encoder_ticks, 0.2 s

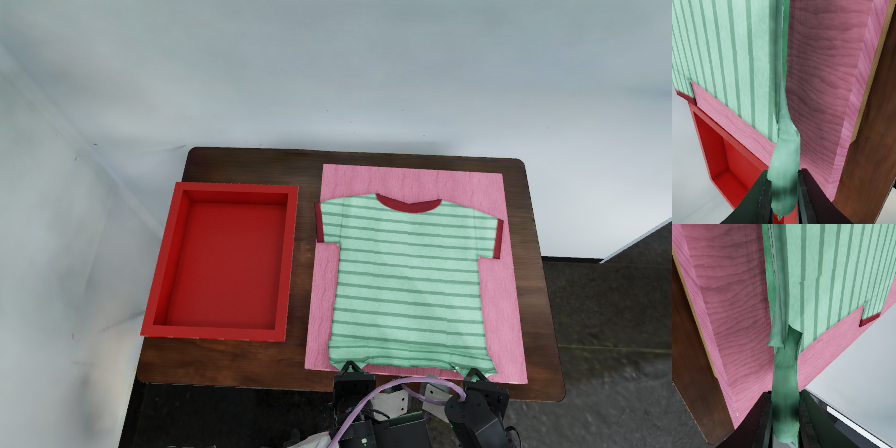R joints 37 34 32 -52 32 -59, 193 -215 164, 72 -12 -69, 69 -3 72, 12. L joints -75 89 62 -55 -44 14, 192 4 153, 70 10 -71, -71 -5 -70, 11. Camera 101 24 951, 43 3 -90, 7 -100 0
2467,2434,2415,1454,2408,1376,12,1200,3061,2755,1419,1545,2207,11

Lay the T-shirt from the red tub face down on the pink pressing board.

2461,2438,2380,1450,2381,1384,6,1202,3072,2731,1416,1567,2200,7
